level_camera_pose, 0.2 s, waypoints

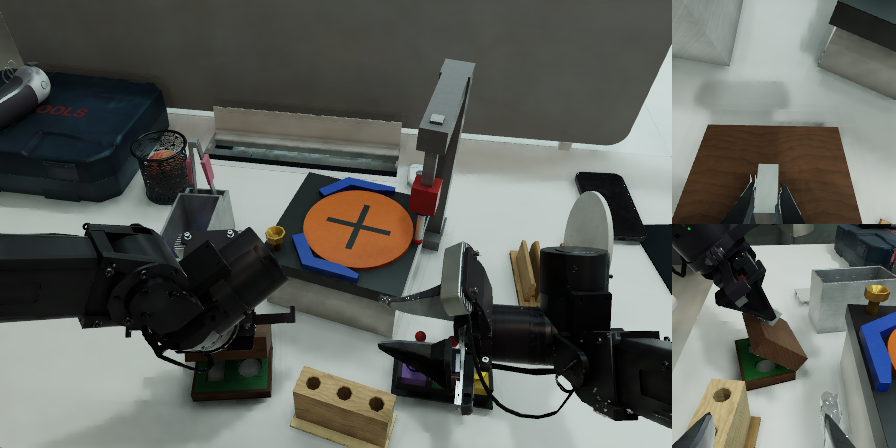R 64 471 327, -95 20 23, 23 -1 97, 49. L -131 517 359, -3 84 54, 100 0 6, 10. Camera 606, 0 70 72, 100 0 0
R516618332405520523523499597049 L467629340497584554600500506010

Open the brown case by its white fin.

R516618332405520523523499597050 L467629342497593536600501505000
